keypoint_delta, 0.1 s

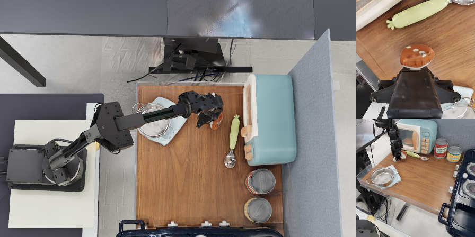R 83 1257 239, 0 100 0, -49 1 -87, 17. Camera 1288, 1 98 18, 100 -1 0

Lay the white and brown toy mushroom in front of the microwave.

R500508499510501519485500478
